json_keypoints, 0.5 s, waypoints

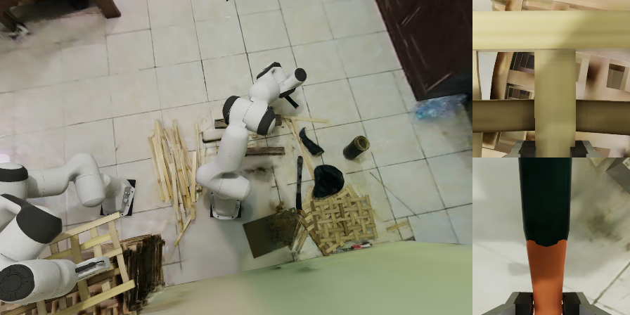R 598 -611 108, 24 20 -95, -66 75 -1, 20. L -344 90 679, -11 6 -99, -39 92 10, 21. Camera -204 -366 1538, 26 0 -97, 2 -100 0
{"right": {"points": [569.1, -635.2, 222.4, 611.2, -626.6, 108.6, 584.7, -596.0, 108.3]}, "left": {"points": [-331.5, 83.1, 798.0, -352.2, 109.2, 681.0, -336.2, 71.6, 676.9]}}

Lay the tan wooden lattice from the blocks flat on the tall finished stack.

{"right": {"points": [595.9, -630.9, 153.9, 629.9, -613.9, 39.7, 616.8, -598.7, 39.8]}, "left": {"points": [-381.3, 105.5, 798.1, -399.0, 126.5, 680.9, -394.1, 107.3, 678.4]}}
